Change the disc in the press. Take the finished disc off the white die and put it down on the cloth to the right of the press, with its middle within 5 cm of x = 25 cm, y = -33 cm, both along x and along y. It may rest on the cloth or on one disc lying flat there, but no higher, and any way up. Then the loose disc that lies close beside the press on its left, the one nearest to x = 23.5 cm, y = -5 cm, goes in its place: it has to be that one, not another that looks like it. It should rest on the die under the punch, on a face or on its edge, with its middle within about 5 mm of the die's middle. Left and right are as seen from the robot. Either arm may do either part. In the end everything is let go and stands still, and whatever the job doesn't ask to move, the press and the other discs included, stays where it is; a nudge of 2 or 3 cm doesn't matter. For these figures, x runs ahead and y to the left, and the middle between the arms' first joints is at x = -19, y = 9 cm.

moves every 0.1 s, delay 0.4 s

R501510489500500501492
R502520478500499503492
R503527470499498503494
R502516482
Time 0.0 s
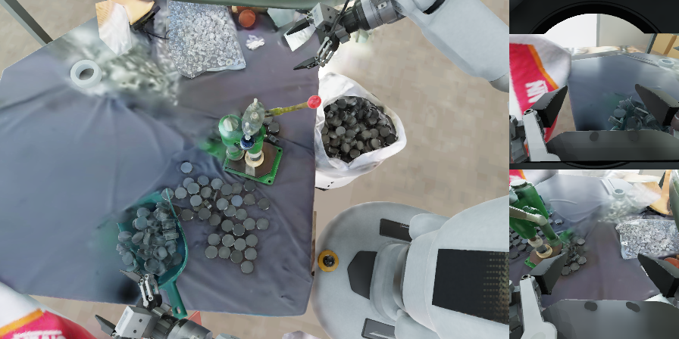C575 R514683373418556487485501599099e646661328 L417686233412526541542497591099e567685176

R502515482499500501492
R502519478500499503492e510501482
R503527470498499503495e512500478
R503517483
R502516481499499501492
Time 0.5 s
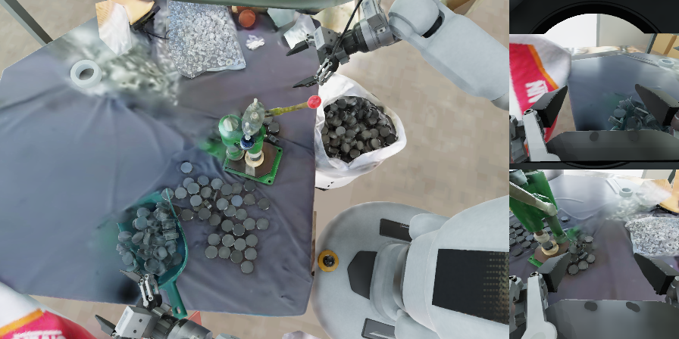C575 R515691364416553486484500599090e649663319 L417686233412526541542497591099e567685176

R500519477500499503492
R502526470499499502494
R502516482
R499513481499499502492
R495516475499499503492
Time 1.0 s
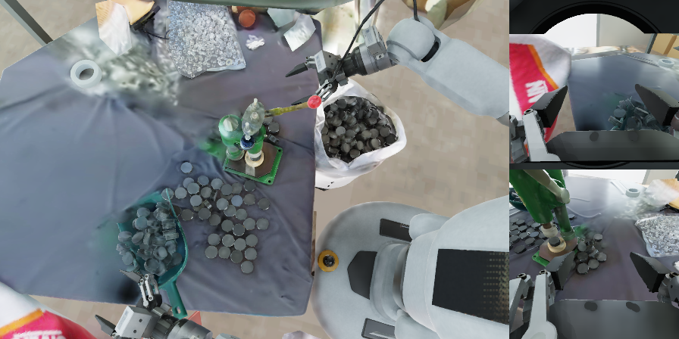C575 R515700354414549485482500598079e652664311 L417686233412526541542497591099e567685176

R496523468498499502494
R498513481
R495511480499499502491e505496501
R489511475500499503492e505497501
R490515467499498502495
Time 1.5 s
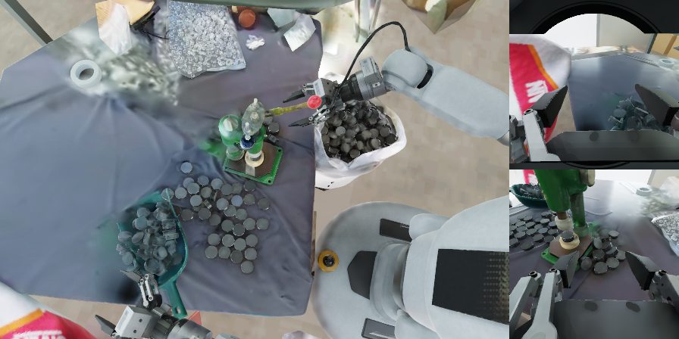C575 R514708341412545483481500598069e653665302 L417686233412526541542497591099e567685176

R494510479
R493506484499500501492
R491504486500500502492e502498508
R491503484499499502494e503496512
R495506486
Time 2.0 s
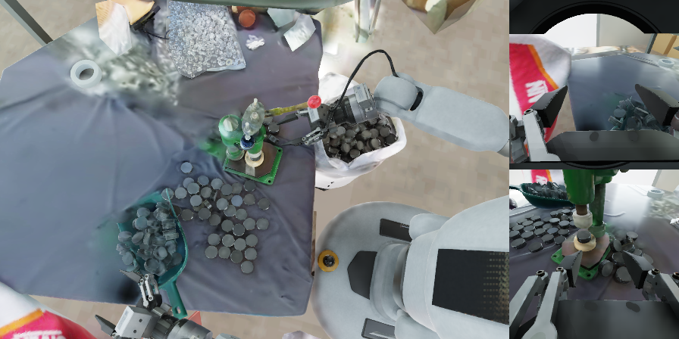C575 R511714330411541481479499598060e654665299 L417686233412526541542497591099e567685176

R496504489
R496502492500500501500
R496501493e502497509
R496502493e502496512
R497503492500499501500
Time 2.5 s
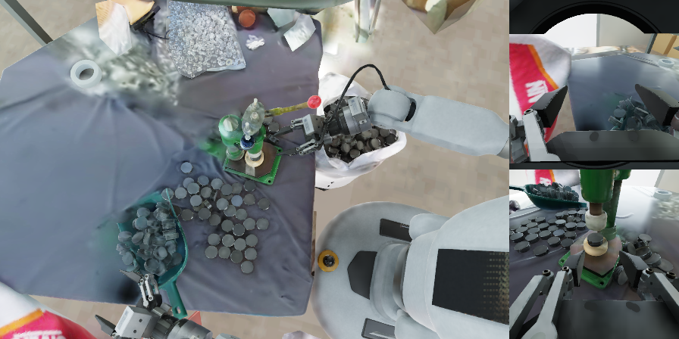C575 R507716323410539480478500598052e654665301 L417686233412526541542497591099e567685176

R497502492
R498502496
Re501498507
Re501498507
hold
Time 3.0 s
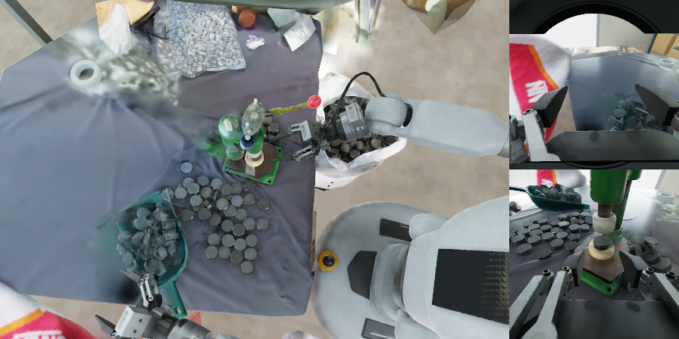C575 R505717319410538480478500598052e655665303 L417686233412526541542497591099e567685176

R501502499
hold
hold
hold
hold
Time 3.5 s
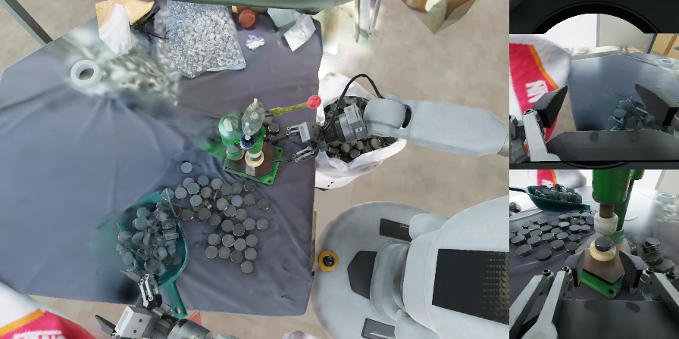C575 R504717319409537480478499598052e654665304 L417686233412526541542497591099e567685176

R490504500
R480508500
R476506499
R478505497
R484503497e488506509
R488502498e492503510
R494502499
R496500499
R498500500500500500460
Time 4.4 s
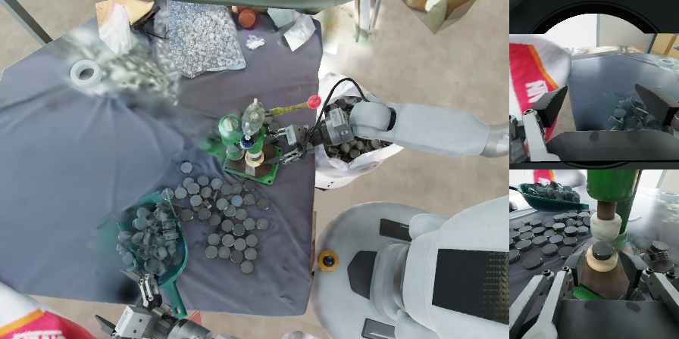C575 R496720318409537480478500598052e648669305 L417686233412526541542497591099e567685176

R498499501500500500460
R499499501500500500471
R499499501500500500482
R499499501500500500482
R499499501500500500482
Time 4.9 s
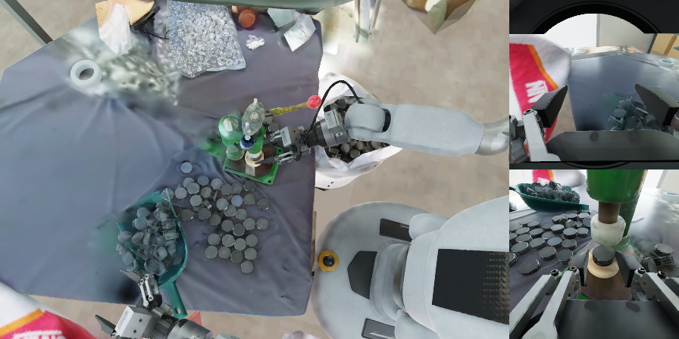C575 R494721317409537480478500598036e646669307 L417686233412526541542497591099e567685176

R501495501
R503490501
R512490504
R518493506
R518497506
R509497503
R507497504
